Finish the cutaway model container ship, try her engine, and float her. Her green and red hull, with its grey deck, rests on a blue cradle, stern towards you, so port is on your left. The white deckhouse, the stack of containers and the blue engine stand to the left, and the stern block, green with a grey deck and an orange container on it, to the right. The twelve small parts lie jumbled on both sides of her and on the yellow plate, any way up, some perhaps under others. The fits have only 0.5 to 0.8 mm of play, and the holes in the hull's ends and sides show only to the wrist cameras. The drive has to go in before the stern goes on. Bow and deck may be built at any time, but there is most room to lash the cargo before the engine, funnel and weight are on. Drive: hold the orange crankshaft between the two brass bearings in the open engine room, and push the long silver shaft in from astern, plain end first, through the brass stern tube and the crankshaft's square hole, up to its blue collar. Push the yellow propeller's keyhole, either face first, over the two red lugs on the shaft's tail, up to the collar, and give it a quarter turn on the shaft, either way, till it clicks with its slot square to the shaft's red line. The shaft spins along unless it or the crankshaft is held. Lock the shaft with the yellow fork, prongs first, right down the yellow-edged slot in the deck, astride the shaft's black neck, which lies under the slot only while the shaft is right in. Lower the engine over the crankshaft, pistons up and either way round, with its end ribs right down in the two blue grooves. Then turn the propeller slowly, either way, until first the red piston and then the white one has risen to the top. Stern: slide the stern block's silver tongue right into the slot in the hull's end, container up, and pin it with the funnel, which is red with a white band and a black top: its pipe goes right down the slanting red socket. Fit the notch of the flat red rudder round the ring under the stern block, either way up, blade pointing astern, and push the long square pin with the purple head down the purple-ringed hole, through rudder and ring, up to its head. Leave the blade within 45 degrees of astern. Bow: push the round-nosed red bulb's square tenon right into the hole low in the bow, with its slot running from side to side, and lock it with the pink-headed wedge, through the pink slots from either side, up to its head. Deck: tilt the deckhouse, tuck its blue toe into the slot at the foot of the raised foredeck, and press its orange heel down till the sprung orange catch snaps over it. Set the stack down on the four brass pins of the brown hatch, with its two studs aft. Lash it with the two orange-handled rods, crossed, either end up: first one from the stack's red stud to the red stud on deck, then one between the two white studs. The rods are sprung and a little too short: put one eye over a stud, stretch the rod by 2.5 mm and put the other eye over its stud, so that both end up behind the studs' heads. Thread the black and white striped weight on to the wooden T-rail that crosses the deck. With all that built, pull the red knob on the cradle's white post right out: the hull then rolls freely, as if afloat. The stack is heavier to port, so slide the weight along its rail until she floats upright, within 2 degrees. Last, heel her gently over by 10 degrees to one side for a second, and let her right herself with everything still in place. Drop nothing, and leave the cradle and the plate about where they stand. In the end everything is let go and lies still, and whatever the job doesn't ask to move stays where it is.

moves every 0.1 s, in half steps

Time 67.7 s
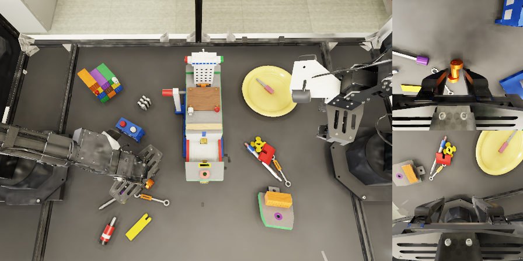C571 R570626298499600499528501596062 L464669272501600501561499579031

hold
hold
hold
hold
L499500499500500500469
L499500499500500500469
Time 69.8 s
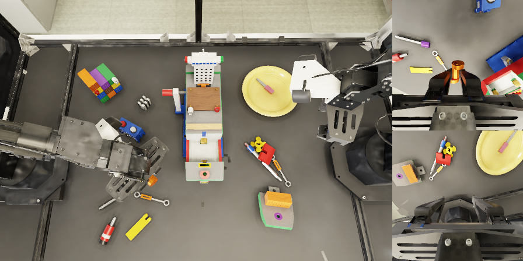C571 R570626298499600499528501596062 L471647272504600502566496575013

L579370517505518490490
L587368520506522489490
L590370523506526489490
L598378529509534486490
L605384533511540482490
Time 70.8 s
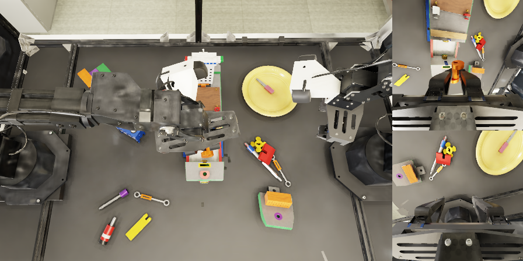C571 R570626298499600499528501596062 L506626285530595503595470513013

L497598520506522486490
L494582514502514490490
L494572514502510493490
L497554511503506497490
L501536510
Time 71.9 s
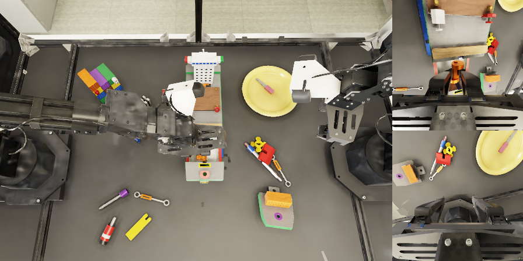C571 R570626298499600499528501596062 L504645287534594502594466502013

L503498506
L503496503
hold
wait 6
L503502503501500499490
L504506504504498499490
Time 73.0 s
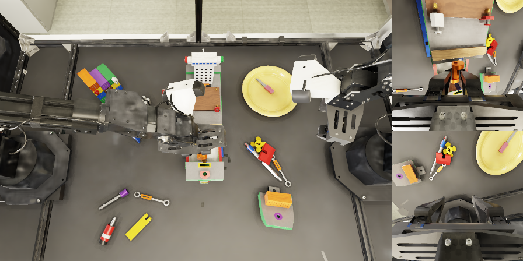C571 R570626298499600499528501596062 L504645288534594503594466501013

L503506503
L500510500
L500510497
L497510494
L499506496
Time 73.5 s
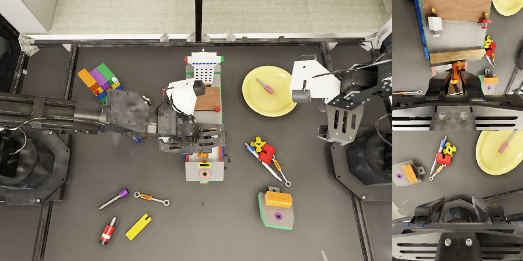C571 R570626298499600499528501596062 L505645289535593505594465502013

L497508494
L496508496
L497506494
L497508494
L497508497
L499506496
L499506499
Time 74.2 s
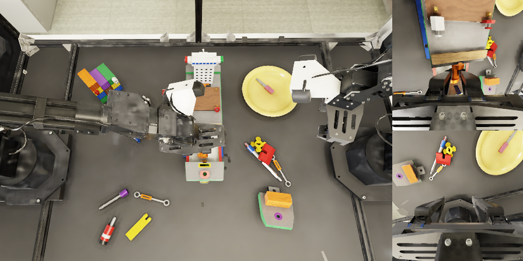C571 R570626298499600499528501596062 L505646289535594505594465502013

L500506497
L499508496
L499510496
L497514497
L497516497
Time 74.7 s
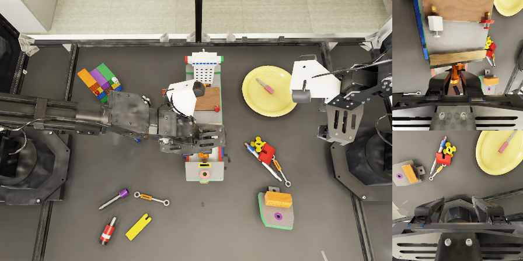C571 R570626298499600499528501596062 L505647289536593505593464502013

L500500500500500500490
L500500500
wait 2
L501484501499500499490
L506462500499500496490
L501454499500500497490
L503446497500500497490
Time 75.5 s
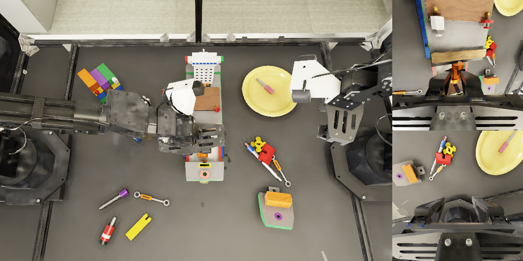C571 R570626298499600499528501596062 L505645289535594505594465502013

L501474499500500500490
L499508499
L501512499
L501508499
hold
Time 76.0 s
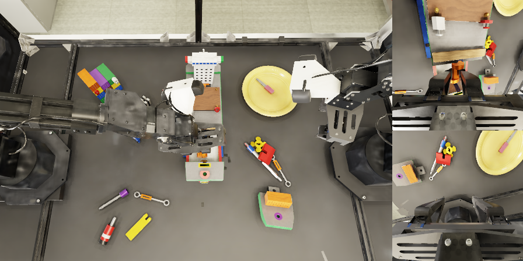C571 R570626298499600499528501596062 L504645289535594505594465502013

hold
hold
L500502497500500503490
L500504497
L502506496
L506502495
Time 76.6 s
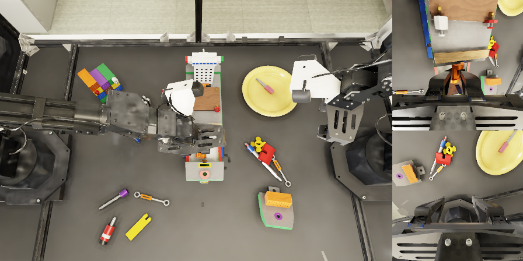C571 R570626298499600499528501596062 L504646289533594505594467503013

L506500495
L506502495
L504502496
L503502497
L502502496
L502504496
L503502497
L502504496
L502504496
L500504497
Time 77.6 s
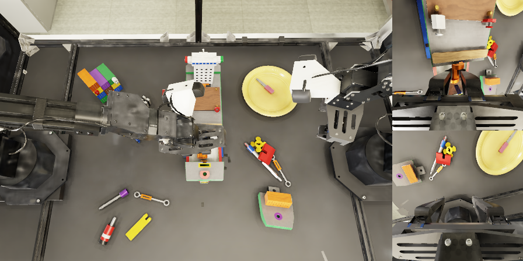C571 R570626298499600499528501596062 L504646289534594505594466502013

L499506496
L499508496
L497510497
L496510498
L496506501
L497504500
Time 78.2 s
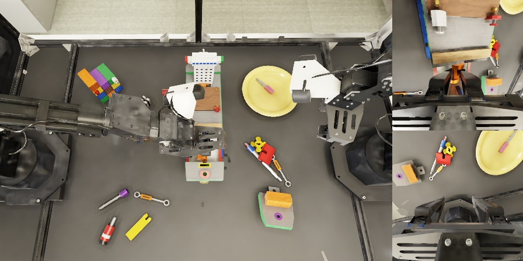C571 R570626298499600499528501596062 L504648288534594505594466502013

L497502500
L499500501
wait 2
L498502504
L497506508
L498508507
L501510507
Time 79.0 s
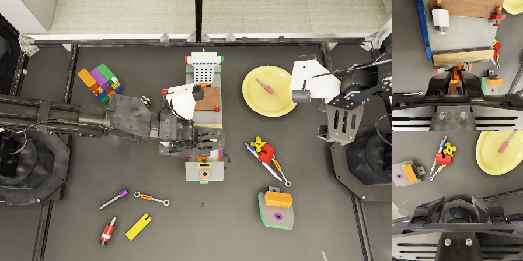C571 R570626298499600499528501596062 L504650288534594505594466502013

L503510503
L501512499
L501506499
hold
hold
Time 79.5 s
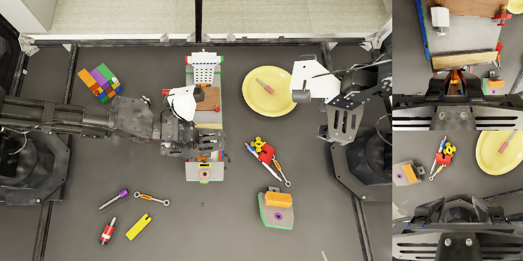C571 R570626298499600499528501596062 L504651288534594505594466502013

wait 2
R492516494499504499500
R483532488494508497500
R469554482492512494500
R461568476489516494500
R450586470486520494500
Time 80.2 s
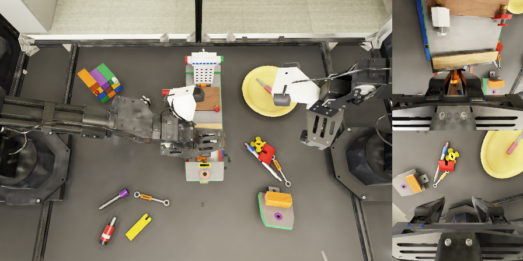C571 R563635296500600494537505593062 L504651288534594505594466502013

R443598466483522494500
R442592470486520497500
R444578473487518498500
R465562478493512498500
R485550481497508500500
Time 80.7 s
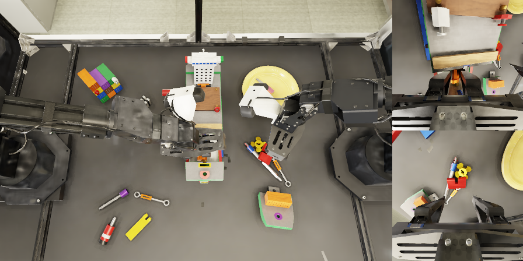C571 R552652291501599485550512586062 L504651288534594505594466502013

R496528487
R505516490
R507508493
R506506495
R506504495
R507504493
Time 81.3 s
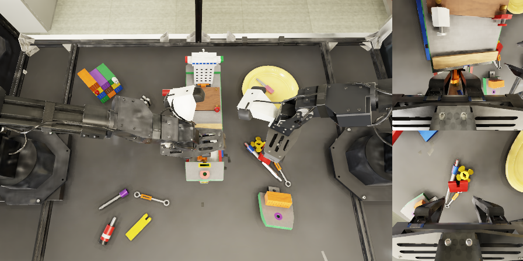C571 R551654290500599485551513585062 L504651288534594505594466502013

R506504495
R503502497
hold
hold
hold
R496498498505502506463
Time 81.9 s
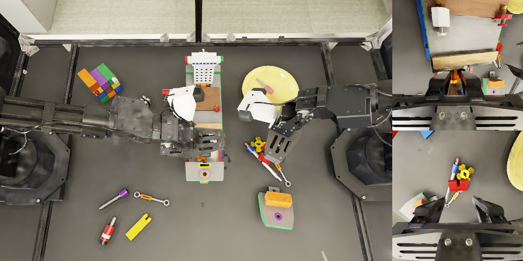C571 R552655290500599485551512585056 L504651288534594505594466502013

R494494500514504512463
R489494497523510522476
R486494497532512528494
R480496494543516537500
R476496492552520544500
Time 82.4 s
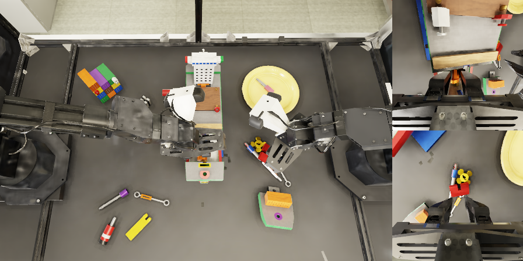C571 R550655288483598509563504578026 L504651288534594505594466502013

R475498491555518544500
R478500491557512540500
R477500496551508534500
R480502499546506528500
R480508508533504521500
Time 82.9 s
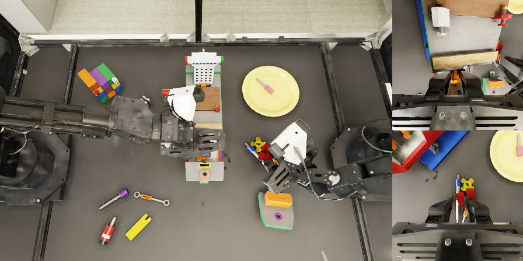C571 R546657285463582544574498567026 L504651288534594505594466502013

R481514512525504515500
R488510514515502508500
R495504510510500502500
R497498506
R498498504
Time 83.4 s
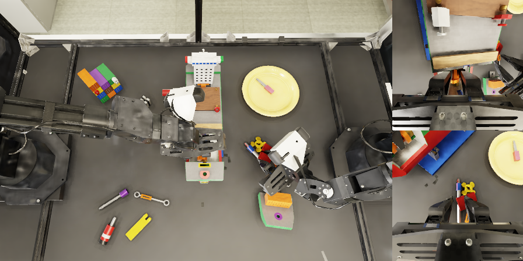C571 R544659286460576551576496565026 L504651288534594505594466502013

R497498503
R497498503
R497496503
hold
hold
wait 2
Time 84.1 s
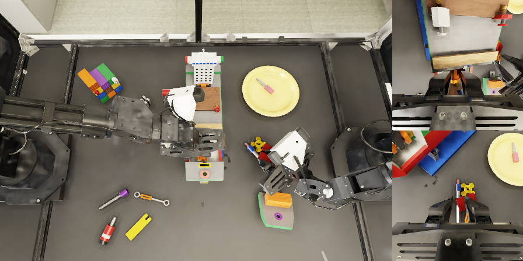C571 R544659287460576552575495566026 L504651288534594505594466502013

R503494503493496496538
R508490503486492491538
R508480503476488486524
R511476503472486482506
R520474503464480473500
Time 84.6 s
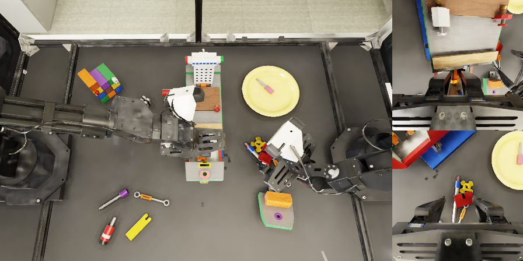C571 R547656287465586538565493576062 L504651288534594505594466502013

R525474501459478470500
R524476499458482473500
R524480497461486476500
R519500494470490479500
R513516493478494482500
